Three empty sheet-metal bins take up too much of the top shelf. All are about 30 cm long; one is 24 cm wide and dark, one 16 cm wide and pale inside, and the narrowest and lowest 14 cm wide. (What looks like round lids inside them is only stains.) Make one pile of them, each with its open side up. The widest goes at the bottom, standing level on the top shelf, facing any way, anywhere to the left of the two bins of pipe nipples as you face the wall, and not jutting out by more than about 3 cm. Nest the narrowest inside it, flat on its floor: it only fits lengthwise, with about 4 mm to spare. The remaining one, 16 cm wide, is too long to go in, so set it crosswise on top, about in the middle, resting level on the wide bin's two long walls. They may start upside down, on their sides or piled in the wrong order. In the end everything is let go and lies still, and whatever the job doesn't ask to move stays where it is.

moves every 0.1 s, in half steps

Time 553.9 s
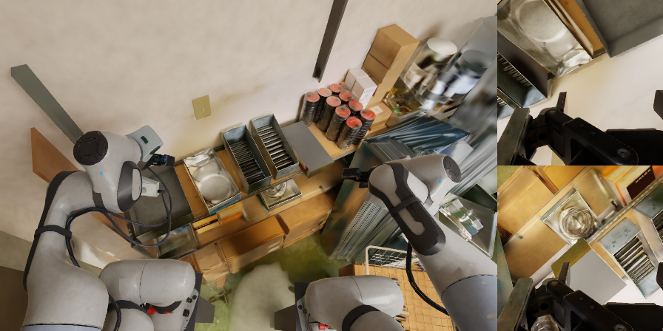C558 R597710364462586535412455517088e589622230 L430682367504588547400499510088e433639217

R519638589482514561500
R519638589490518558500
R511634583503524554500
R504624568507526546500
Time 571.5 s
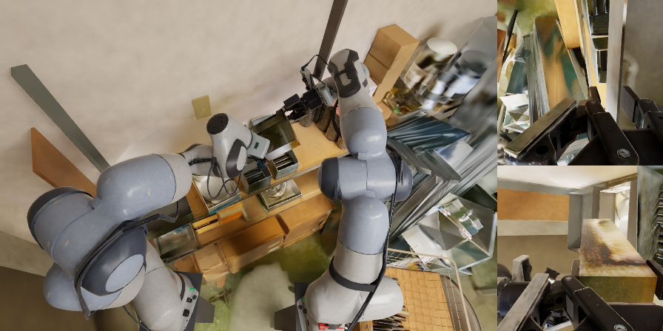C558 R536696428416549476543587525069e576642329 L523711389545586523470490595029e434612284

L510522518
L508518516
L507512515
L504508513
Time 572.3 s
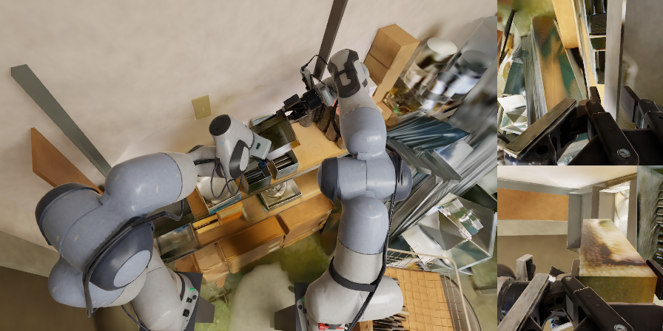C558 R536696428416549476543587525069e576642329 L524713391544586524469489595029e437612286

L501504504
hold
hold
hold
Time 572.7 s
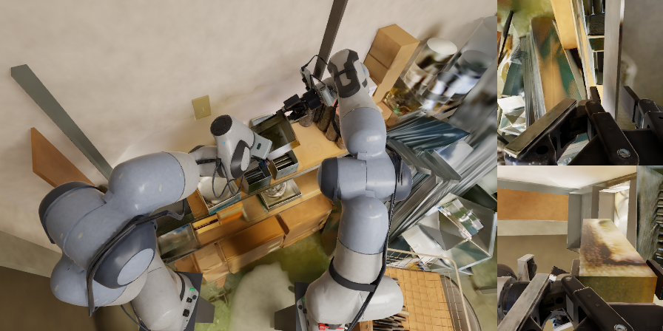C558 R536696428416549476543587525069e576642329 L524714391544586525469488594029e438613287

hold
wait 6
L499498498500500500471
L499498498500500500471
L499498498500500500472
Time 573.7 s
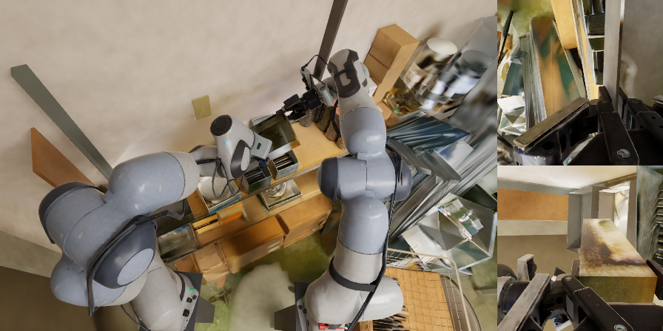C558 R536696428416549476543587525069e576642329 L524714391544586525469488594008e438613287

L499498498500500500489
L497498499500500500495
L497498499500500500495
L497498499500500500495
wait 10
R502502499500500500519
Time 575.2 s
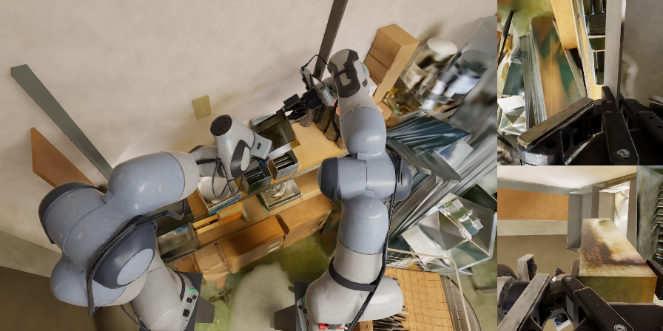C558 R536696428416549476543587525069e576642329 L524714391544586525469489594004e437613287

R502502499500500500519
R501502502500500500519
R501502504499500498515
R504508507 L503490503
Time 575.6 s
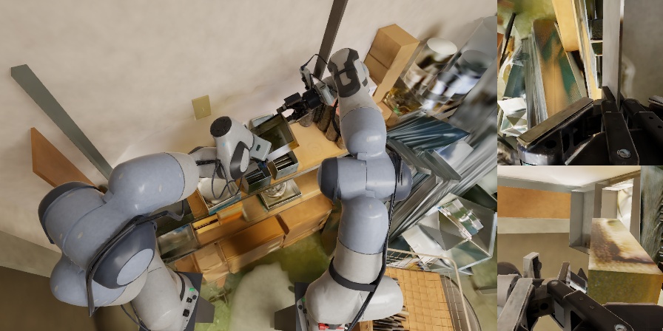C558 R535695427416548475543587525088e576642329 L523716390543587524469489595004e437613287

R504510507 L504486507
R504512507 L506486506
R504512507 L506486506
R502512506 L506486506
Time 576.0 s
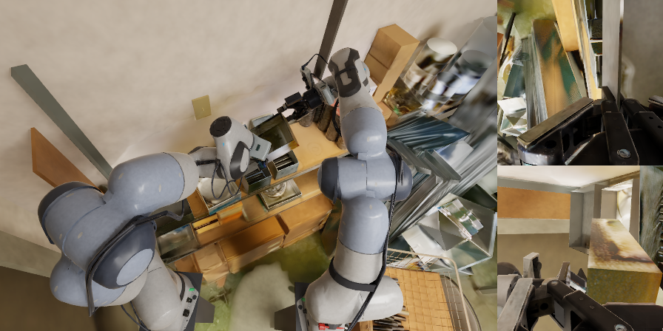C558 R536694427416548475543587525088e576642329 L523715390543587524469489595004e437613286

R502512506 L506486506
R499512504 L504490507
R499510503 L504494505
R498508501
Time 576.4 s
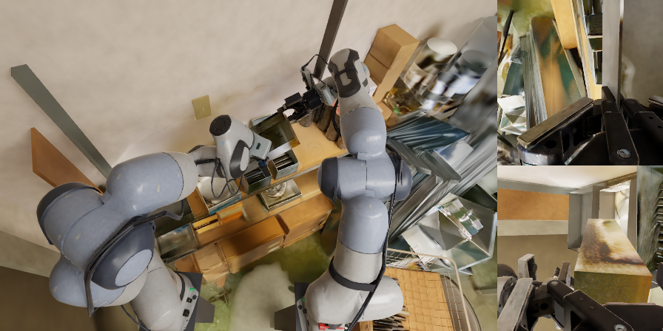C558 R536696428416549476543587524088e576643330 L524714391544586525469488594004e437612286

R498504501
R511494503
R525484506
R543472503506500500500 L485510494
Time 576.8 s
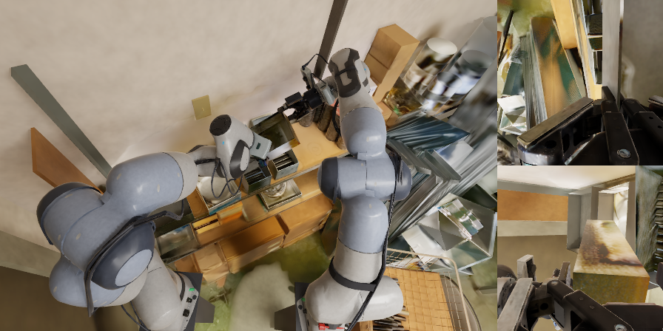C558 R537695429416549477544586525088e577643330 L524713391544586525469488594004e437612286

R556462498511498501500 L469516489
R540462474518498503500 L432520478494486502495
R517466454527494504500 L399522468491474503495
R484476434531494504500 L370512459482456504495
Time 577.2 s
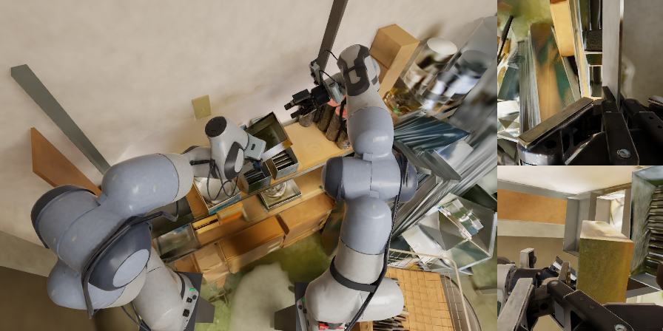C558 R543691430416550481543584533088e578640328 L515717391540588525462491592004e435612284

R460484423533496504500 L360500452478442503495
R440494415530498503500 L358490446474434504495
R432500409528498503500 L360486447474430504495
R431506405527498504500 L363488449472430505495
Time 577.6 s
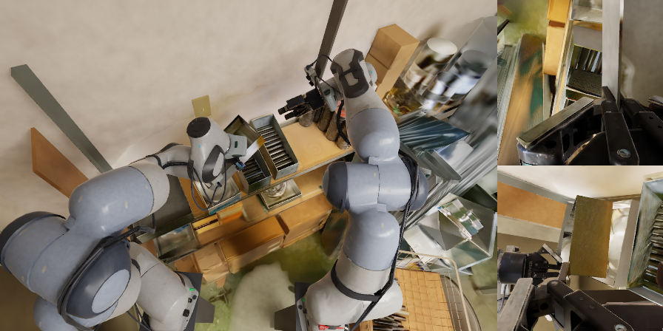C558 R534690424415552488542579545088e575630317 L494716386528593524433501575004e428613273

R433510406527498504500 L364494452473430507495
R436512408527498504500 L363504457473428507495
R436510409527498504500 L362512459473428507495
R436508409527498504500 L360526464471428508495
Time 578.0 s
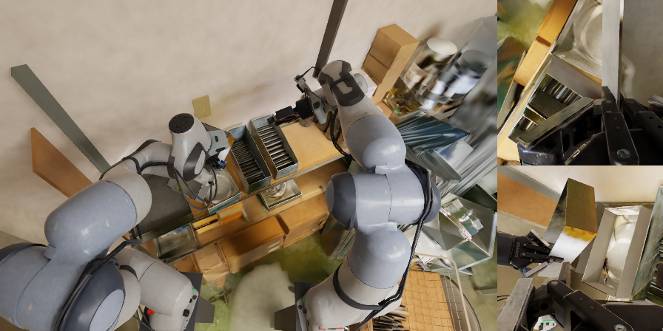C558 R525692417415552493541574554088e572624308 L475716382517597519413506549004e427614264

R435504412527498506500 L356534468471428508495
R444502420523500507500 L354548473471430508495
R451498430521500508500 L353558477471430508495
R472496446515502508500 L355570481471432508495
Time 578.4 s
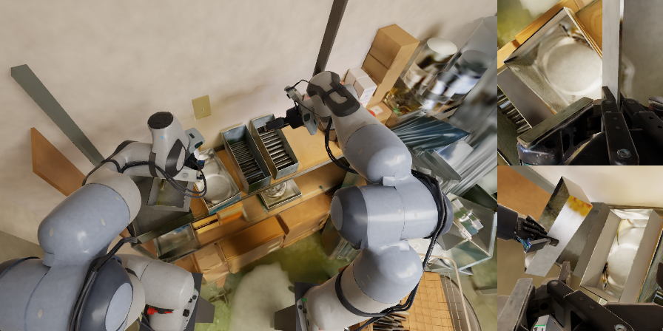C558 R516694409415553498540567563088e572618298 L449721378507599509400506508004e430614262

R487494460511502507500 L355582487469434508495
R496492470506502506500 L355590493466436507495
R498492475504502507500 L356594497466436507495
R498492480504502507500 L375582504468444506495
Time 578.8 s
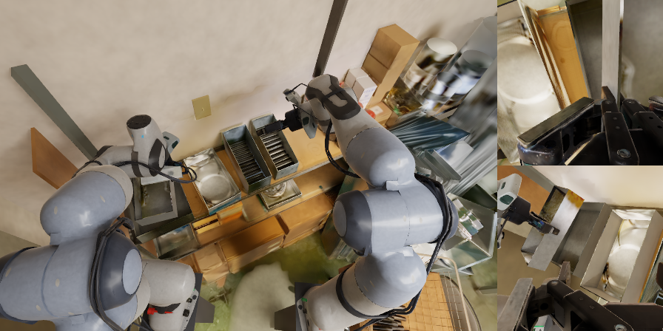C558 R515694407415552499539566564088e572617295 L426732375503600498404502474004e432613269

R498492480504502507500 L394572506472452505495
R498494480504502505500 L437550508478470503495
R499494484 L472532505484484503495
R498496488 L496518501488494502495
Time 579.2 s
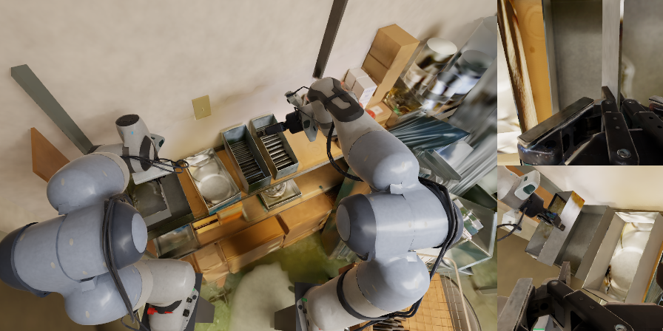C558 R515693404414550500538565565088e573616293 L415738377502600491409498459004e431612280

R499498496 L506510498492498501495
L508508493492498501495
R499504504 L508510493492500501495
R500504506 L508510493494500500495
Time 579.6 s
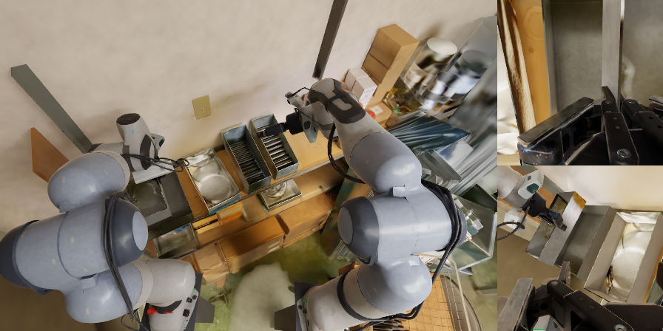C558 R515692403413550501538565565088e573616291 L415738376502599490409497458004e432612281

R500504506 L508510497
R500504506 L504508501
R500504506 L501506502
R500504506
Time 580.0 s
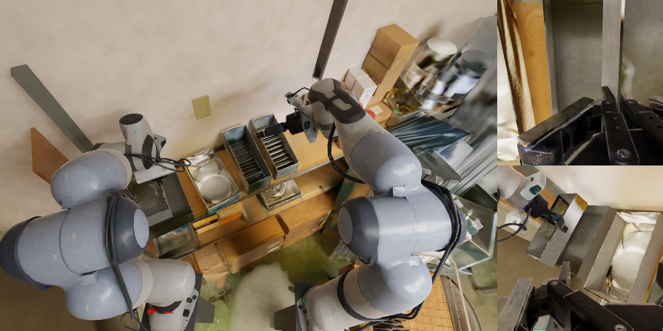C558 R515692403413550501538565565088e573616291 L416739376501599488409496458004e432612283

R500504506
R500504506
R500502506
R499502504
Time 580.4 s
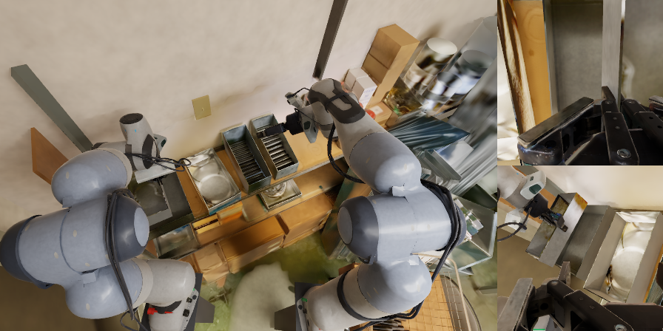C558 R515693404414550501539566565088e573616291 L416739376501599488409496458004e432612283

R499500504
R499498504
R499498503
hold
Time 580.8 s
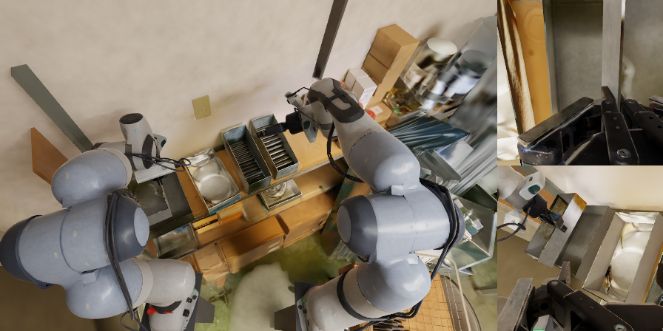C558 R515693404414550501539565565088e573616292 L415739376501599488409496458004e432612284

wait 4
L503516501497500499495
L503534501495500497495
L503554503493500498495
L503568508491500497495
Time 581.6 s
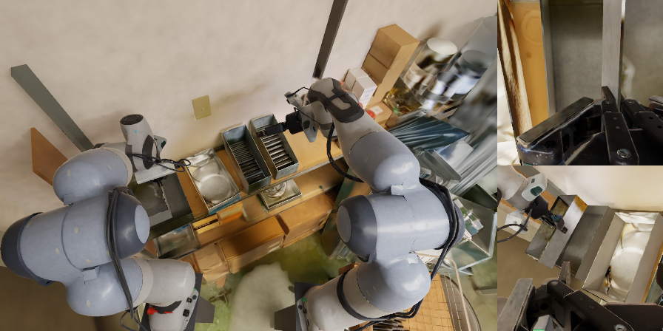C558 R514693404414550501539565565088e573616292 L415742375501599486409495458005e432613286

L501570516493500498495
L501564527495500497495
L499548534
L496532539
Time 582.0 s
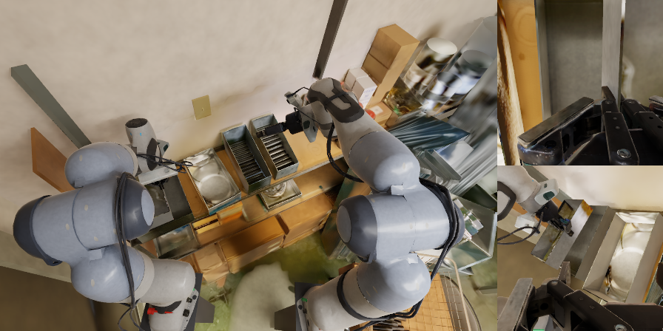C558 R514693404414550501538565565088e573616292 L415749376501598482410493458005e432614293

L498528532506502498495
L501530523511502501495
L504538511516502503495
L507544502518502504495
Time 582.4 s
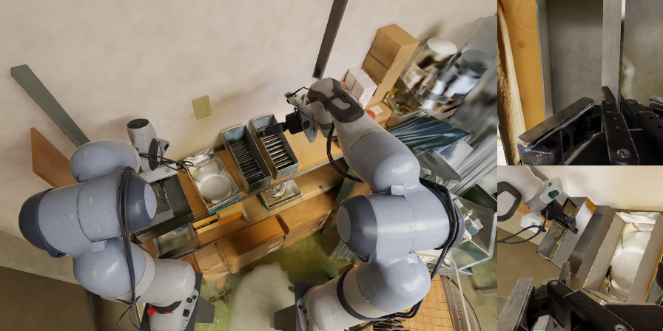C558 R514693404414550500538565565088e573616292 L414752380500599486410494458005e432614297

L507560496516502505495
L504568494512502504495
L503562495508500504495
L501562497
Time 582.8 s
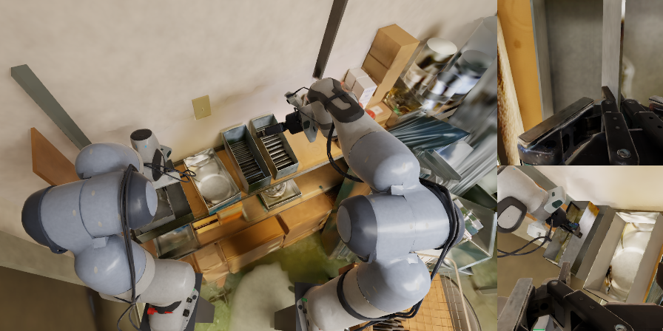C558 R514693404414550500538565565088e573616292 L415759379498600492409495458005e432615299

L502556499
L503552501
L504546501
L504540501
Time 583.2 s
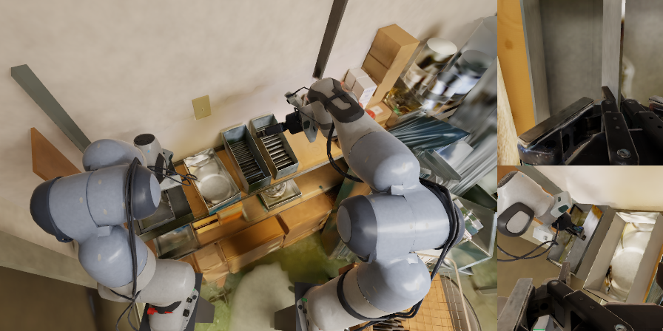C558 R514693404414550500538565565088e573616292 L414765379497600492409494459005e432617304

L504536501
L506532500
L507532502
L507532502
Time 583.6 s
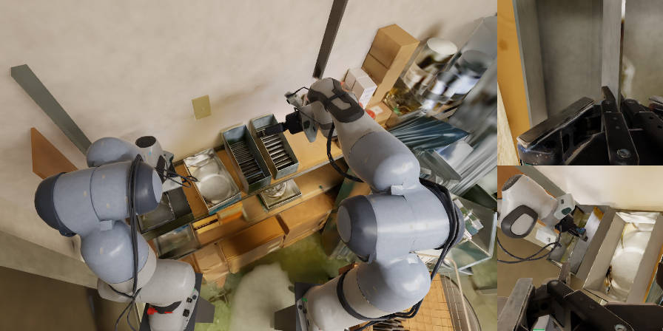C558 R514693404414550500538565565088e573616292 L414768379497600492409494459005e432618307

L509526501
L509522501
L509516501
L509514501
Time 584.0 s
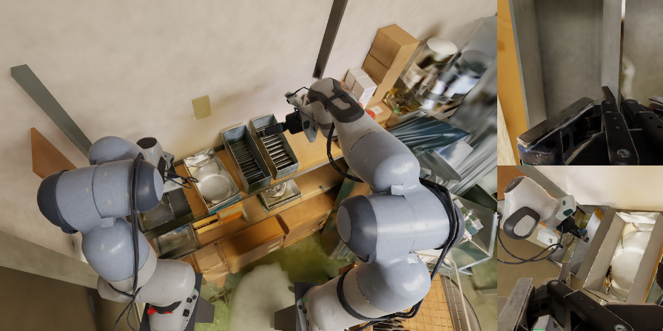C558 R514693404414550500538565565088e573616292 L414770378497600491409493459005e432618308

L507512502
L507512502
L506512500
L506510498
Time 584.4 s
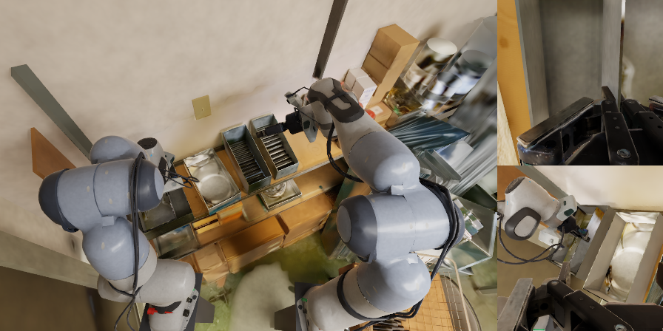C558 R514693404414550500538565565088e573616292 L415771379497600493410494458005e432618309

L503508495
L501502496
L499500496
L499500496
L499500496
L499500496
L499500496
L499500496
L499500496
L499500496
L499500496
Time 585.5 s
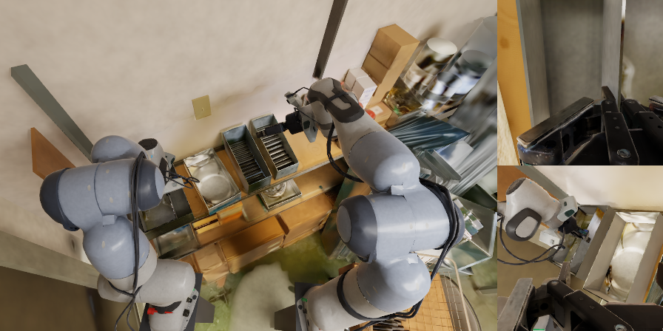C558 R514693404414550500538565565088e573616292 L415771379497600493410495457005e432619310

L499500496
L499500496
L499500496
R492510488506490494472 L499500496498500501525
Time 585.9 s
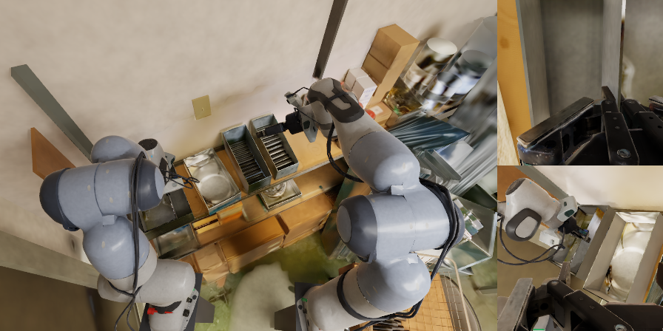C558 R514693404413550500538565565088e573616292 L415771379497600493410495457005e432619309

R481524475512480485472 L499500496498500501525
R466544454523464473472 L499500496498500501525
R453562440532450462488 L499500498498500501513
R446570432536444456500 L501470502
